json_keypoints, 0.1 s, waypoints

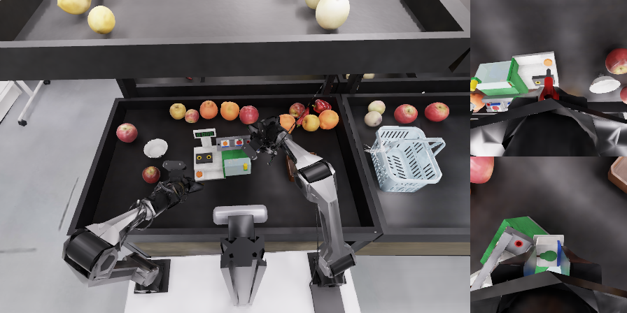R 481 -102 164, 32 10 -94, -72 -62 -31, 29. L 304 180 205, 62 -7 -78, 10 100 -2, 12. Camera -160 -4 1084, 54 0 -84, -3 -100 -2
{"right": {"points": [443.4, -114.0, 277.7, 499.0, -86.8, 172.1, 463.4, -117.5, 156.9]}, "left": {"points": [229.7, 188.7, 299.1, 305.2, 196.0, 204.8, 302.1, 163.9, 205.3]}}

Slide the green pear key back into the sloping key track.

{"right": {"points": [457.3, -108.9, 279.6, 511.6, -88.2, 174.1, 498.5, -101.4, 166.7]}, "left": {"points": [229.8, 188.6, 299.3, 304.8, 190.0, 205.1, 302.8, 170.1, 205.4]}}
